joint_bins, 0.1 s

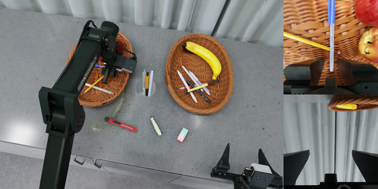R joints 0 3 1 -2 4 1, 245 -256 174, 100 -4 -6, 4 100 0, 84. L joints -7 150 139 -68 4 90, 540 173 25, 17 -11 -98, 98 -12 19, 28. Camera 93 10 775, 42 5 -90, 14 -99 1

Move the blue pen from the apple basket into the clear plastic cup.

128 128 128 128 128 128 255 128 128 128 128 128 128 86
